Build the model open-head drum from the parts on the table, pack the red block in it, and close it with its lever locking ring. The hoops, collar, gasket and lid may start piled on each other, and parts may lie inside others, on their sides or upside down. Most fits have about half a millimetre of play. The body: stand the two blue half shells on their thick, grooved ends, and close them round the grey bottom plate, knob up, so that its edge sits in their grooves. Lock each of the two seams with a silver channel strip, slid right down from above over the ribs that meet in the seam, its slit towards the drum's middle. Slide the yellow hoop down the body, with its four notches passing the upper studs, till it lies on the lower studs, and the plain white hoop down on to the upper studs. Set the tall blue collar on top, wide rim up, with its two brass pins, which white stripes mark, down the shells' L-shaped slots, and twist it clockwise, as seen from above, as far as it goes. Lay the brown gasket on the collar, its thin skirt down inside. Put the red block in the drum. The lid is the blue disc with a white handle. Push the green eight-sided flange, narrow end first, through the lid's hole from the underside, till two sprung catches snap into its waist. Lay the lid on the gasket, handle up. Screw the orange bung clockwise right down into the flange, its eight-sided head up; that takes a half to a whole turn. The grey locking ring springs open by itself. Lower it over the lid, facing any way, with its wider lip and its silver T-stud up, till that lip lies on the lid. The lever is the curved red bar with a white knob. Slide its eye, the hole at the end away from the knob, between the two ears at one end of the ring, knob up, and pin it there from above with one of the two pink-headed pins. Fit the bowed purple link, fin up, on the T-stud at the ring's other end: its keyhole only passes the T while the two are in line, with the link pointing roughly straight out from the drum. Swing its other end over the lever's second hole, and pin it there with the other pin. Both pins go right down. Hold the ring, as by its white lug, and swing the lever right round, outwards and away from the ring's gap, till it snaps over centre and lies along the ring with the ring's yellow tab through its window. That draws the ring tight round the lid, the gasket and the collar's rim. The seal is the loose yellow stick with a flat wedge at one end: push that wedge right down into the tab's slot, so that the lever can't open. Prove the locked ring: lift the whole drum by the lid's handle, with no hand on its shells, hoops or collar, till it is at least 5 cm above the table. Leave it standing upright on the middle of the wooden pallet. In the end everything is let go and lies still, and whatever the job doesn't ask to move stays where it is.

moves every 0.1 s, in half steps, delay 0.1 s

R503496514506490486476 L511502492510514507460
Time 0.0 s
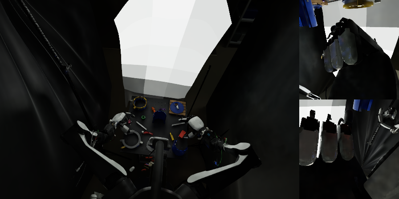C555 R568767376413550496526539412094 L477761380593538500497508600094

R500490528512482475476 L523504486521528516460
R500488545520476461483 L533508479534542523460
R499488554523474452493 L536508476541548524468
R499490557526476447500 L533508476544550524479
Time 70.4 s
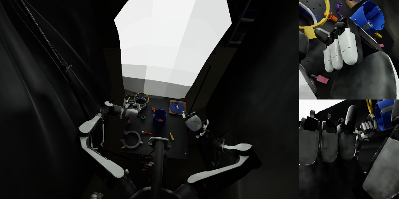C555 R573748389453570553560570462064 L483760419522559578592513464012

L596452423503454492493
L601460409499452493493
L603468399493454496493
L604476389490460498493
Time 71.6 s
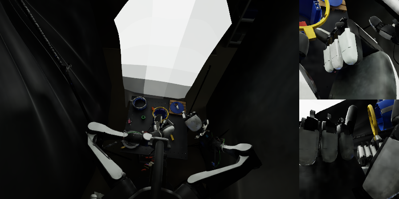C555 R573748389453570553560570462064 L526755380480564574598512516012

L499518504
L500508503
hold
hold
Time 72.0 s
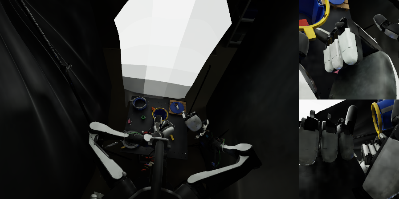C555 R573748389453570553560570462064 L526758380479563575598512517012

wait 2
L496502504501502501493
L494508506503502503493
L494514506
L496516501
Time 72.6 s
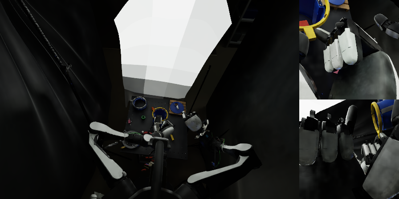C555 R573748389453570553560570462064 L526758381479562576598513517012

L500516500
L501518499
L500520497
L499526496
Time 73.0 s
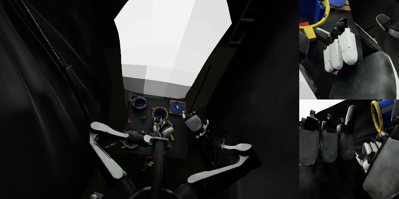C555 R573748389453570553560570462064 L526759382479559578598512517012

L497530494492500500493
L500500500500500500493
L500500500
L499504499
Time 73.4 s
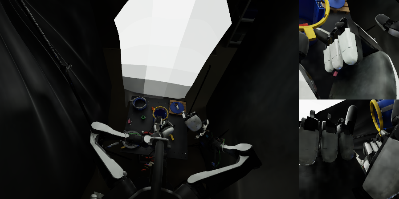C555 R573748389453570553560570462064 L527759383480557580598512516012

L500506497
L500504497
L499498493493498499493
L499490490490496498493
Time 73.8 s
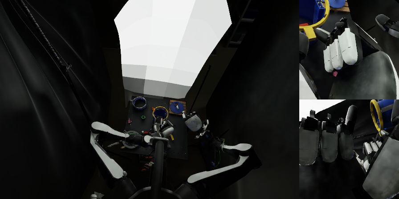C555 R573748389453570553560570462064 L527759383480558579598512516012

L499492490489496500493
L499496490490498498493
L499498496
hold
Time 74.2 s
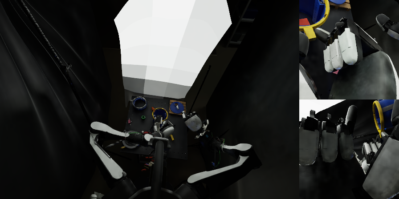C555 R573748389453570553560570462064 L526759381478563574598513517012

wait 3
L501500499
L504500501
L503506500
L501512499501500501493
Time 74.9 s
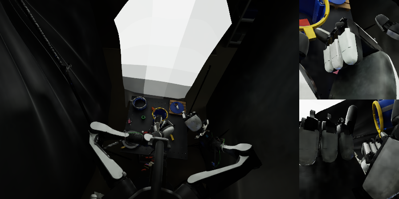C555 R573748389453570553560570462064 L526759381479564574598513517012

L503514497
L503516497
L501516499
L501514499
